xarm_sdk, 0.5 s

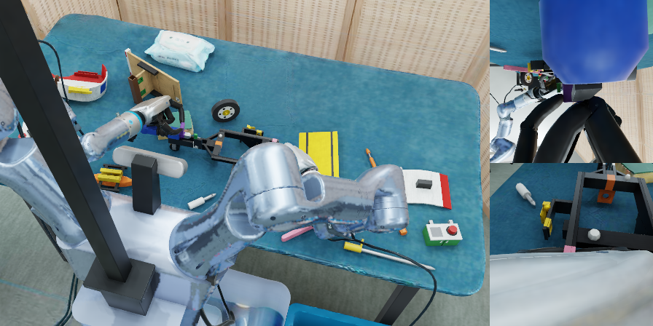R 372 -142 36, -18 87 -46, 98 20 1, 4, tips -3 102 102, -23 108 135, -25 80 84, -39 82 69, -57 80 62. L 399 92 101, 16 -88 -44, 99 16 3, 19, tips 24 95 111, 55 111 138, 46 80 85, 53 84 62, 67 80 48. Camera -353 -277 1058, 57 15 -80, 27 -96 1
right.set_servo_cartesian([372.0, -141.5, 35.8, 179.2, -62.8, 102.3])
right.set_gripper_position(33)
right.move_thumb(-2.9, 101.6, 101.6)
right.move_index(-23.4, 107.6, 135.3)
right.move_middle(-24.6, 80.5, 83.6)
right.move_ring(-39.2, 82.0, 69.1)
right.move_little(-56.7, 80.0, 61.6)
left.set_servo_cartesian([399.3, 91.6, 100.6, 175.9, 63.9, 95.6])
left.set_gripper_position(155)
left.move_thumb(24.3, 94.8, 110.5)
left.move_index(55.1, 111.2, 137.7)
left.move_middle(46.2, 79.9, 84.7)
left.move_ring(53.1, 84.2, 61.8)
left.move_little(66.8, 80.2, 48.3)

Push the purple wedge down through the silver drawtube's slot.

right.set_servo_cartesian([373.5, -143.2, 35.8, 179.1, -62.8, 101.7])
right.set_gripper_position(0)
right.move_thumb(-3.4, 101.4, 102.4)
right.move_index(-23.3, 107.1, 135.0)
left.set_servo_cartesian([383.0, 91.0, 100.7, 176.4, 64.2, 99.7])
left.set_gripper_position(0)
left.move_thumb(24.5, 94.7, 111.0)
left.move_index(54.9, 110.4, 137.4)
